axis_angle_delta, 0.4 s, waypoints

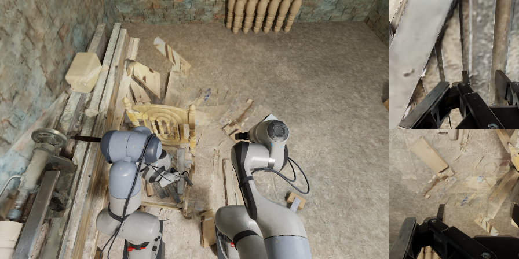R 350 -298 505, 48 -1 -88, 2 100 0, 88. L 343 146 17, -3 1 -100, -47 88 3, 40. Camera -175 -18 1357, 56 -2 -83, -4 -100 0

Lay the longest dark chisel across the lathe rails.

left position: 0.0 0.0 0.5; rotation: -0.55 -0.83 -0.11 0.1; gripper: 0.0
